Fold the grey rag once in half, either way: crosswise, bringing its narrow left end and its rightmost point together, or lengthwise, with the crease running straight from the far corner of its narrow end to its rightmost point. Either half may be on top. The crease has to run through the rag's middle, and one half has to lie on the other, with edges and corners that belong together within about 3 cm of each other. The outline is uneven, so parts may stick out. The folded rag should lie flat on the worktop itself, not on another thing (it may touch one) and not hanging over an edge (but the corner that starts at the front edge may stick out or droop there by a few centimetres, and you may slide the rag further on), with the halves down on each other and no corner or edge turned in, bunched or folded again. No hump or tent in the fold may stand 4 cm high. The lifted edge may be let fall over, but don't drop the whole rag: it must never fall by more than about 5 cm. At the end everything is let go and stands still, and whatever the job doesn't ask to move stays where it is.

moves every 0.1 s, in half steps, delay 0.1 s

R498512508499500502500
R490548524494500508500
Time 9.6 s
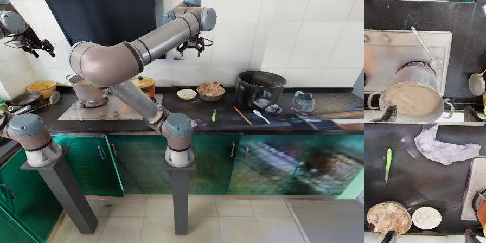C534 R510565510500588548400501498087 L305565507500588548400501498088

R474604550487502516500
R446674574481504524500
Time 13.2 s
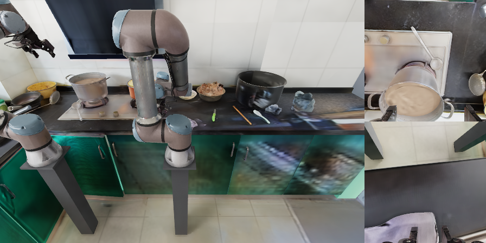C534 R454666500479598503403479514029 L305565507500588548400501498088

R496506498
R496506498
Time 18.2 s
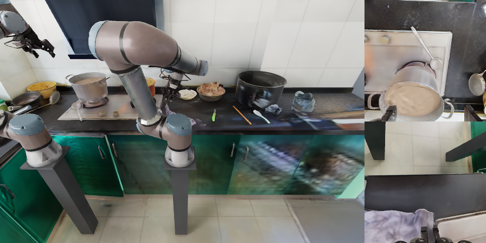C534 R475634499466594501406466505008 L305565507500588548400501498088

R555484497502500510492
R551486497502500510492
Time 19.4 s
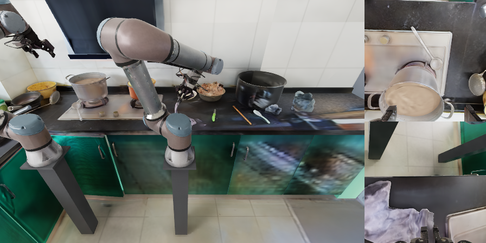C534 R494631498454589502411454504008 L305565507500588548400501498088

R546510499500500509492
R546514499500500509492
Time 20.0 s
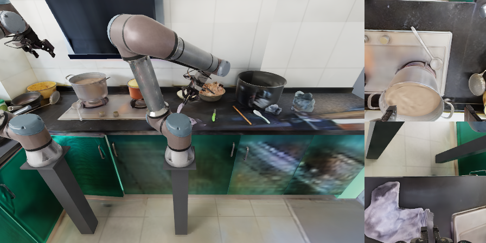C534 R502633498450586502414450504008 L305565507500588548400501498088

R545520496502500510492
R545520496502500510492
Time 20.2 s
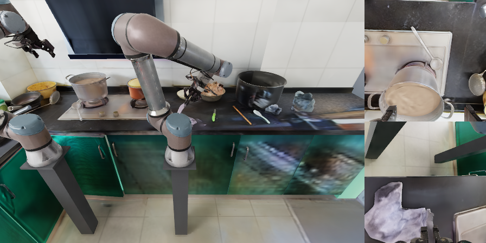C534 R505635498448585502415448504008 L305565507500588548400501498088

R542524497502500510492
R539528498500500509492
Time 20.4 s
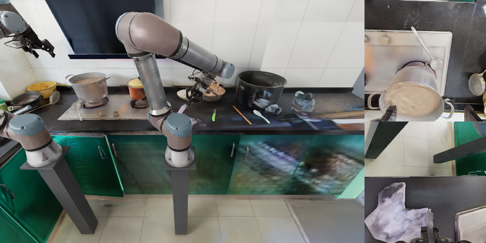C534 R507635498446584503416446504008 L305565507500588548400501498088

R538530499500500509492
R537532499500500509492
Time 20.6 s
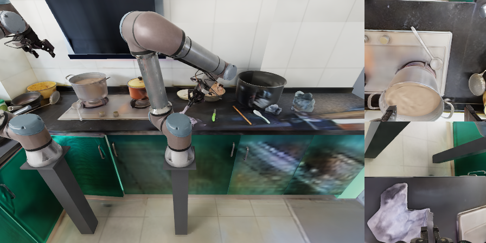C534 R509637498445583503417445504008 L305565507500588548400501498088

R537534499500500509492
R537534499500500509492
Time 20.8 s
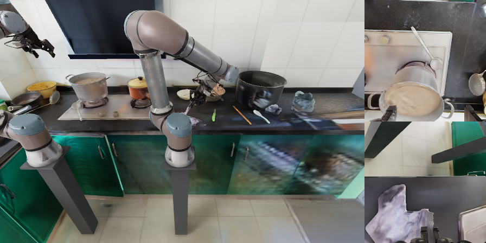C534 R511639498443582503418443504008 L305565507500588548400501498088

R538534497500500509492
R537534499500500509492
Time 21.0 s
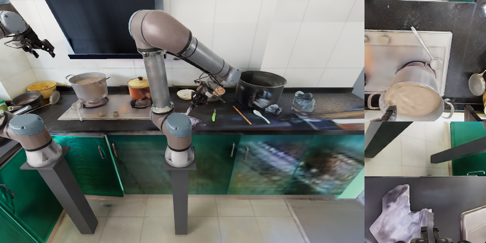C534 R513641498441581503419441504008 L305565507500588548400501498088

R533536497500500509492
R530540498501500507492
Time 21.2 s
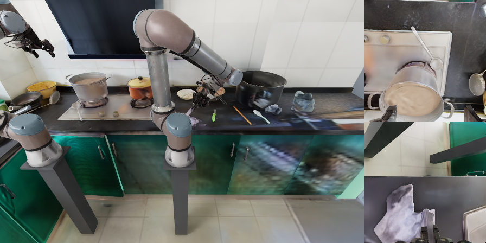C534 R516643497440580503420440504008 L305565507500588548400501498088

R526542498
R523542498
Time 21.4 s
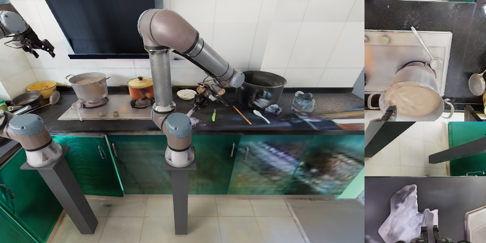C534 R517645497439579503421438504008 L305565507500588548400501498088

R521540499500500504492
R517536497
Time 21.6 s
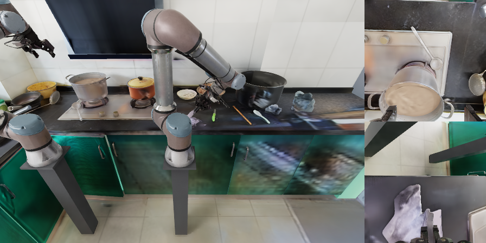C534 R519647497438578503422438503008 L305565507500588548400501498088

R517534497
R514530498
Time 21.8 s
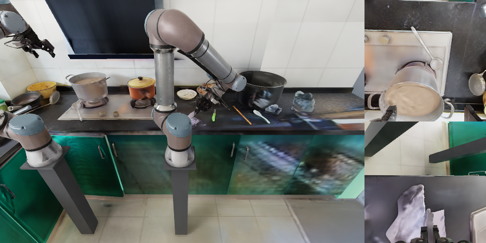C534 R520650497437578503422437503008 L305565507500588548400501498088

R513528497
R512526499501500503492
